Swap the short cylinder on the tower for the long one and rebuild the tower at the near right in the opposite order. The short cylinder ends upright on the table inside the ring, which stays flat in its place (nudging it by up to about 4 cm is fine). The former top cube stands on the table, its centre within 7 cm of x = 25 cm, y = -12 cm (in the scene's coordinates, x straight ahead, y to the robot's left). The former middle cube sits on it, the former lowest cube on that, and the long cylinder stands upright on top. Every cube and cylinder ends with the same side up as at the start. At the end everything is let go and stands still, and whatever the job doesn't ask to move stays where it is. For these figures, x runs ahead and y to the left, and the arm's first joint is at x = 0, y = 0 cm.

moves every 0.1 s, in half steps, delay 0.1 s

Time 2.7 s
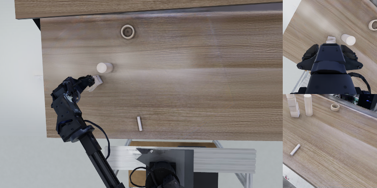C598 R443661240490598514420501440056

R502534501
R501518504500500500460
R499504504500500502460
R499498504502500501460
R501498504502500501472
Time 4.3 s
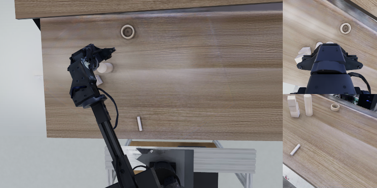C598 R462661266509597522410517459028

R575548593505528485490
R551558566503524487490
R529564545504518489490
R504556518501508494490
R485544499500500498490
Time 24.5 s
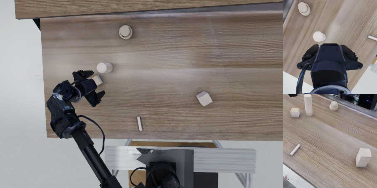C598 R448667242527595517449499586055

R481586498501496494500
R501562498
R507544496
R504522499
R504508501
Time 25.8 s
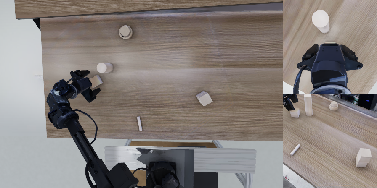C598 R444681242528594519447498585055

R506542501498502499500
R508538500
R506522501500502498460
R504508499500502498460
R502502501500500500460
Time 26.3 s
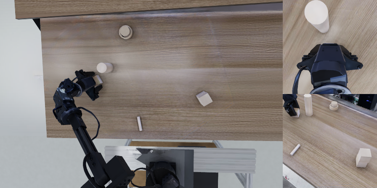C598 R445688242529594518448500585029

R500500502500500500472
R500500502500500500472
R500500502500500500472
R499474502
R495448503500500502490
R496412499
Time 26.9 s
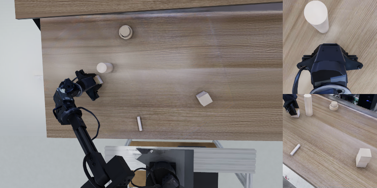C598 R446687241531594517448502586028

R490374500501496504490
R522370497
R559382490501500504490
R602426488
R634470485502502501490
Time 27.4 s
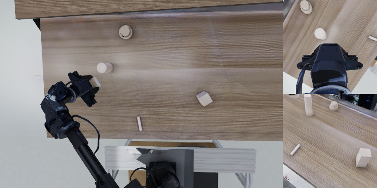C598 R455661240530594518446501584028

R648496482
R645500480
R643502481503504503490
R643504479503506503490
R645506478503508503490
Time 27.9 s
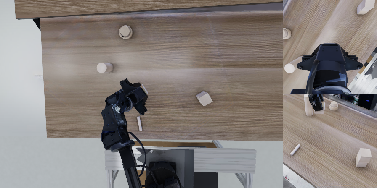C598 R491664236529594518445501584028

R647508478500506502490
R641510479500508502490
R634514477500510502490
R610518480500508502490
R590522483500508502490
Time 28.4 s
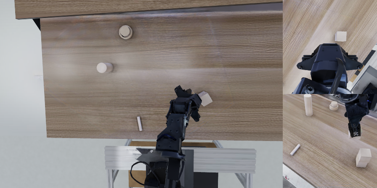C598 R523666232530594519445501583028

R555526487500506502490
R528530489500506500490
R509520496
R502506500
hold
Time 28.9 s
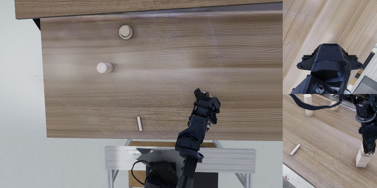C598 R531671230529594518447500585028

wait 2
R498504500
R494508501
R494512499
R498512499
R498508499498498500515
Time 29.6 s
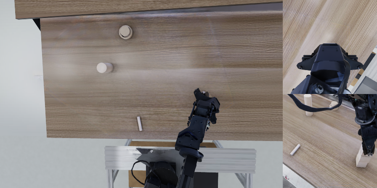C598 R531673230529594519447500585028

R498504499498500500515
R498504499498500500512
hold
hold
hold
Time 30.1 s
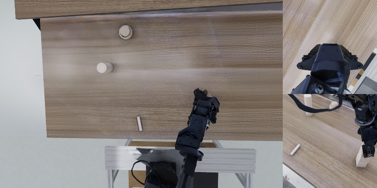C598 R531674230529594518447500585041

hold
R500478502500498500514
R503454503502500500514
R478430509499480502508
R456410523499458502500
R414434535497444503500
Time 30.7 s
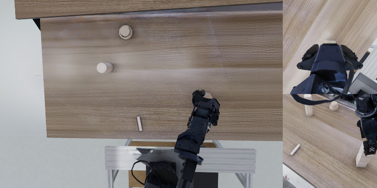C598 R527664230526595517436504577055

R382466540491436504500
R364488542487430505500
R362494543489428507500
R362502541487428507500
R363502538487430505500
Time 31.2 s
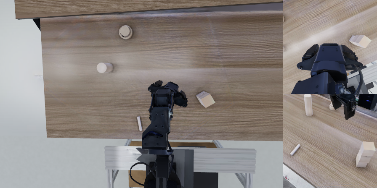C598 R497660240512597520404505529055

R361502537486430503500
R361504537484430504500
R371506535485434506500
R382508530487440505500
R403514523489452505500
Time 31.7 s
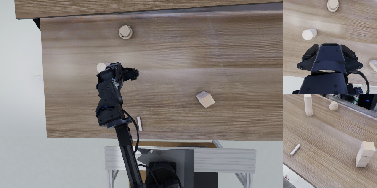C598 R466660250499599513404503471055

R418520519490460502500
R455528509492478502500
R480532501496494501500
R493520497
R496504501
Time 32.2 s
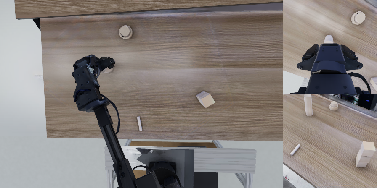C598 R455666253497600508411501455055

hold
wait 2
R498520499
R498542499
R501548498498498500500
R501544498
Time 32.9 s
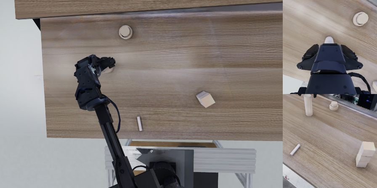C598 R455672253497600509411501455055

R501522498498498500460
R500506498498500500460
R498500500500500500460
R500500500500500500471
R500500500500500500471
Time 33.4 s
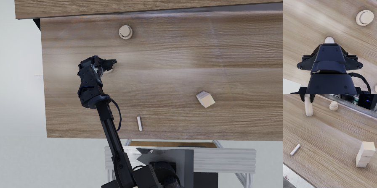C598 R455675252497600508411501454029

R500500500500500502471
R499476502
R499452504502500500490
R531436493500502500490
R558424484
R593430474500502502490
R622448467499506502490
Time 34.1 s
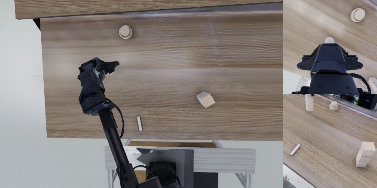C598 R463663249497600507412501452029

R633458462500510502490
R634458460500510502490
R632458461502508501490
R633460462502510501490
R632462459500510502490
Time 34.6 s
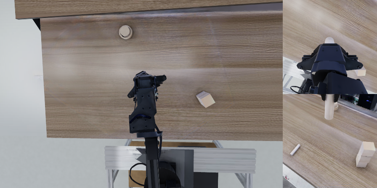C598 R495655241497600507411500453029

R632462459500510502490
R625464462502510500490
R620464468504510501490
R600478472502510501490
R585488476502510500490
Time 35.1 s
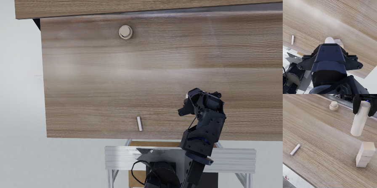C598 R524649232497600507410500456029

R549510480500506500490
R524522488
R509516496
R501508498
hold
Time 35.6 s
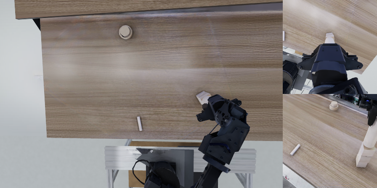C598 R530651230497600508409501458029

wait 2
R503506497
R505514495503502495490
R503510495503502495514
R501502498502500500514
R500500498500500500512
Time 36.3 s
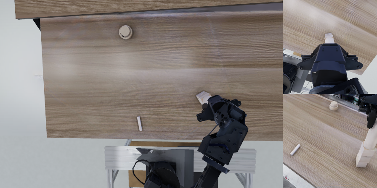C598 R530653229498600510409503459040

hold
hold
hold
hold
R500478500500500500514
R502456501500502500514
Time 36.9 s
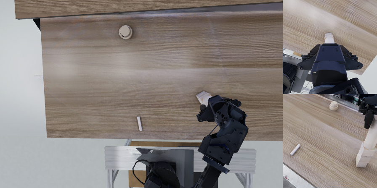C598 R530653229498600509409502459048

R502436501500502500507
R502424501
R502438501
R500454500
R500474500
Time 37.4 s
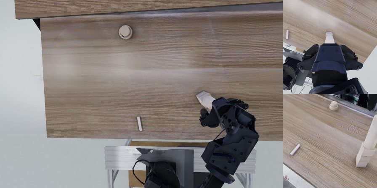C598 R530640229497600509409501458055

R500486500
R500492498
R500492498
R500492498
R500492498
R502494500
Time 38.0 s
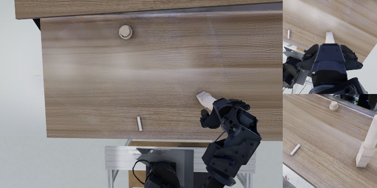C598 R530638229497600509409502458055

hold
hold
hold
hold
hold
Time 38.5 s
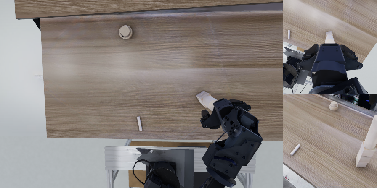C598 R530638229497600509409502458055

hold
hold
hold
hold
hold
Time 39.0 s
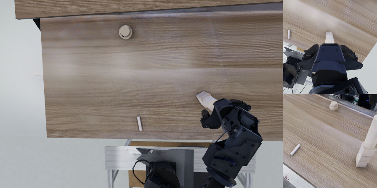C598 R530638229497600509409502458055

hold
hold
hold
hold
hold
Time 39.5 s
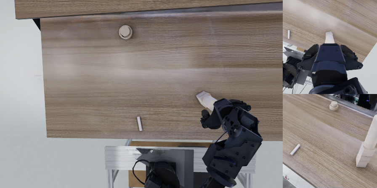C598 R530638229497600509409502458055

done
